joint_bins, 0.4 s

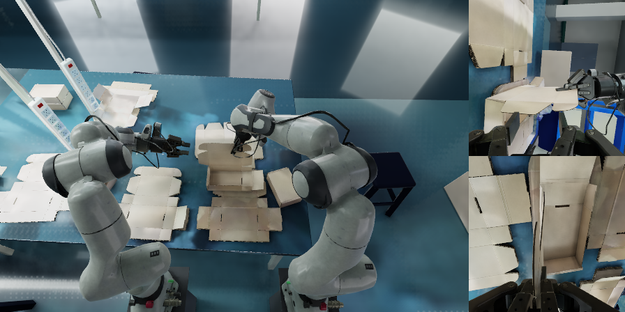R joints 5 22 17 -107 21 126 100, 561 -6 184, -15 35 -92, -99 0 16, 3. L joints 22 32 -5 -110 -66 92 48, 570 216 186, 1 -97 -23, 9 -23 97, 56. Camera -138 -7 1170, 56 0 -83, 1 -100 1

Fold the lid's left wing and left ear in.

128 128 128 128 128 128 128 1 130 149 114 129 105 114 137 162
